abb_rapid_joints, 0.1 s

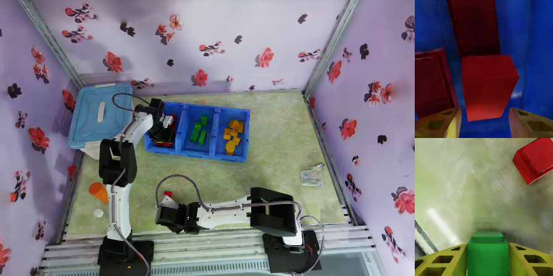R joints 80 112 71 -23 14 27, 114 125 34, 30 36 -88, 77 -63 0, 31. L joints -13 131 109 -59 10 -2, 458 167 41, 9 -19 -98, -22 -96 16, 38. Camera -105 -3 953, 53 -2 -85, -6 -100 -2
T_ROB_R: MoveAbsJ [80.1,112.3,70.5,-23.2,14.1,26.7], vmax, fine, tool0;
T_ROB_R: g_MoveTo 31.0;
T_ROB_L: MoveAbsJ [-13.1,131.5,109.0,-59.2,9.7,-1.6], vmax, fine, tool0;
T_ROB_L: g_MoveTo 38.2;

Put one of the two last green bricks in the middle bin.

T_ROB_R: MoveAbsJ [80.3,112.3,70.4,-23.9,14.0,26.4], vmax, fine, tool0;
T_ROB_R: g_MoveTo 0.0;
T_ROB_L: MoveAbsJ [-13.1,131.4,109.3,-59.6,9.6,-2.1], vmax, fine, tool0;
T_ROB_L: g_MoveTo 37.6;
